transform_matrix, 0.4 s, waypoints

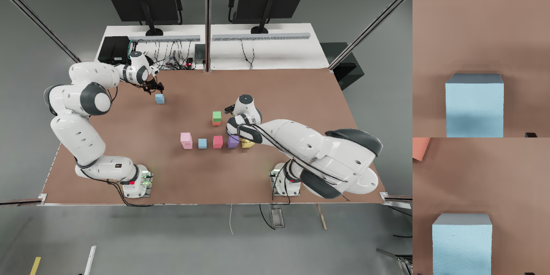R 319 -189 109, 1 -4 -100, 42 -90 4, 85. L 629 430 112, -1 0 -100, 8 -100 0, 86. Camera -110 30 1031, 36 0 -93, -1 -100 0
right matrix: 0.906 0.424 0.014 0.319 0.424 -0.905 -0.038 -0.189 -0.003 0.040 -0.999 0.109; gripper: 0.085
left matrix: 0.996 0.084 -0.005 0.629 0.084 -0.996 -0.002 0.430 -0.005 0.001 -1.000 0.112; gripper: 0.086

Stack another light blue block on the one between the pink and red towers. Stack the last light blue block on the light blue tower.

right matrix: 0.899 0.438 0.002 0.319 0.438 -0.899 -0.003 -0.182 0.000 0.004 -1.000 0.112; gripper: 0.086
left matrix: 0.997 0.081 -0.004 0.629 0.081 -0.997 0.000 0.430 -0.004 0.000 -1.000 0.111
